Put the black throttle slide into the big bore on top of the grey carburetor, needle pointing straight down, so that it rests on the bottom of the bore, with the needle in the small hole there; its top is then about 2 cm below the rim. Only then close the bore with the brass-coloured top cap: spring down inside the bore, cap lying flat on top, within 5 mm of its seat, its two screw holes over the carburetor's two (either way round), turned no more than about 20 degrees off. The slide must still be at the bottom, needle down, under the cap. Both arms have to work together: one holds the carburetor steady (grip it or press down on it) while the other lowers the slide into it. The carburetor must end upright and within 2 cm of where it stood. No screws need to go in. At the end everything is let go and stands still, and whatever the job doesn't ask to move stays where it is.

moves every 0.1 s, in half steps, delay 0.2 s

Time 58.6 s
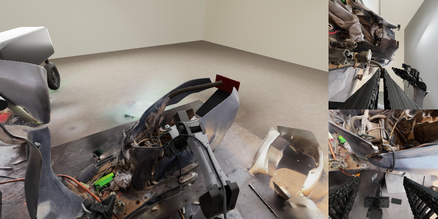C533 R512655401475589539585500553092 L443683362537502593491401506009

L499508497
L496508498
L496506498504500505492
L496512498
L496512498
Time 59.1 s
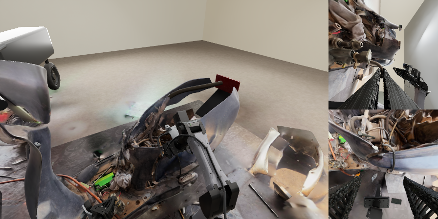C533 R512655401475589539585500553092 L443686362537501593491401505009

L496516498
L497516496
L500514496
L500514496
L500512496
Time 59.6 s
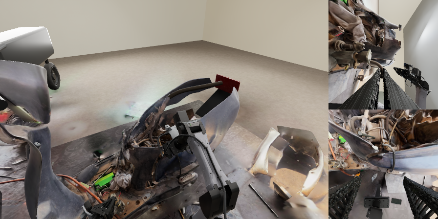C533 R512655401475589539585500553092 L443687362537499593493400502009

L499512497
L499512497
L499512497
L499512497
L499512497
L499512497
L499512497
L499512497
L499512497
L499512497
L499512497
L499512497
L499512497
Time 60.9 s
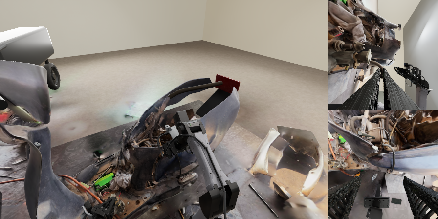C533 R512655401475589539585500553092 L443687362537499593493400502009

L501512498
L501512498
L501510498
L501510498
L501512498496500495492
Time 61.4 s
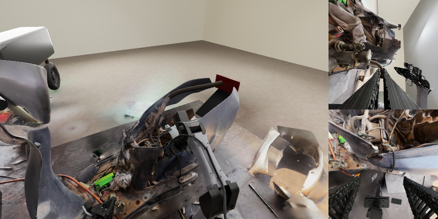C533 R512655401475589539585500553092 L443687362537499593494400501009

L501510498496500495492
L501510498496500495492
L501510498494500495492
L501510498494500495492
L500510500494500495518
L500512500494500495518
L500510500496500495514
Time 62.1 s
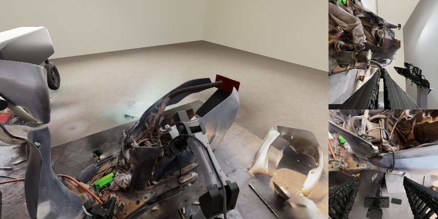C533 R512655401475589539585500553092 L443687362537499593494400502018

L498504499
hold
L499494502
L494494490500498500500
L489494478500494500500
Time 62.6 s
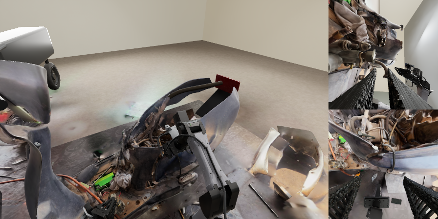C533 R512655401475589539585500553092 L443689362537501593492400504026

L487490469500490500500
L491486466502490501500
L492474467502488501500
L490466468502486501500
L490452468500480500500
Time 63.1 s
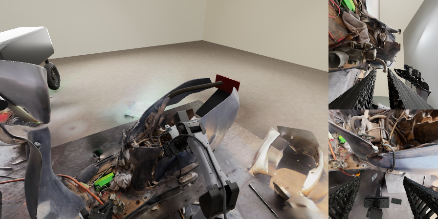C533 R512655401475589539585500553092 L440687356528500596493400502026

L487452469496476494500
L488478480490482488500
L482508495485486481500
L480520508483490480500
L483504507492492489500
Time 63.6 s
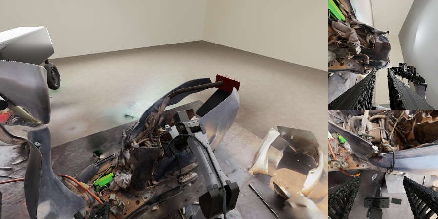C533 R512655401475589539585500553092 L440679350521497598498400498026

L486490506498494495500
L488484505
L488480505
L489478503
L489478503504496500500
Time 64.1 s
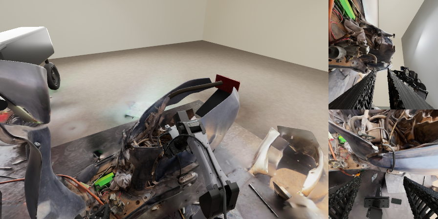C533 R512655401475589539585500553092 L439682350520501598493400503026

L491478504504496500500
L491478504
L491476504504496500500
L491476504504496500500
L491476504504496502500
L491476504504496502500
L491476504504496502500
L491474504505496503500
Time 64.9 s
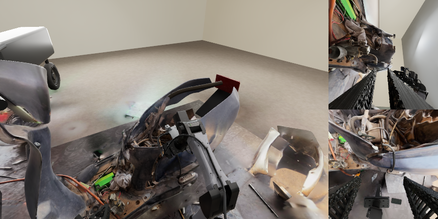C533 R512655401475589539585500553092 L439682350519502598492400504026

L491474504505496503500
L491474504505496503500
L491472504505496503500
L491472504505496503500
L491472504505496503500
L491474504505496503500
L491474504505496503500
L491476504505496503500
L491476504505496503500
L493476505505496503500
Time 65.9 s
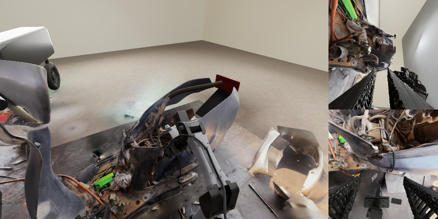C533 R512655401475589539585500553092 L439683350519502598491400504026

L493476505505496503500
L494476504
L494476504
L494476504
L495476504
L495476504
L495476504
L494476504
L494476504
L495476504
L495476504
L495476504
L495476504
L495476504
L495476504
L494476504
L494476504
L495476504
L495476504
L495476504
L495476504
L496476503
L495476504
L495476504
L495476504
L494476504
L495476504
L496476503
L496476503
L495476504
L496476503
L496476503
L495476504
L496476503
L496476503
L496476503
L496476503
L496476503
L496478503
L498482504
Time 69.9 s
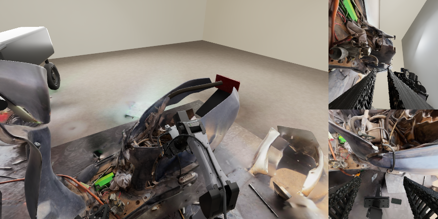C533 R512655401475589539585500553092 L438682350518502598491400504026

L498488504
L496488503
L496488503
L497488501
L499488502
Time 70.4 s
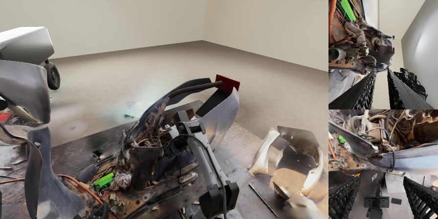C533 R512655401475589539585500553092 L438681351517501599492400503026

L497490501
L499490502
L499490502
L499490502
L496490503
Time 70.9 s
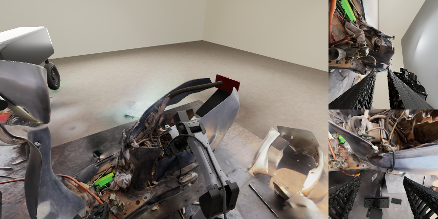C533 R512655401475589539585500553092 L438681351517501599492400503026

L496490503
L497490501
L497490501
L499488502
L499490502
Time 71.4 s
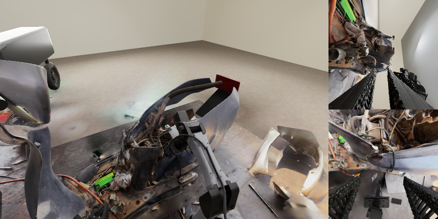C533 R512655401475589539585500553092 L438681351517501599492400503026

L499490502
L499490502
L499490502
L499490502
L496490503
L497490501
L497488501
L499490502
L499490502
L499490502
L499490502
L499490502
L499488502
L499490502
L499490502
L496490503
L496490503
L497488501
L499488502
L499490502
L499490502
L497490501
L497488501
L499488502
L499490502
L499490502
L499490502
L499490502
L499488502
L499490502
L499488502
L497488501
L497490501
done
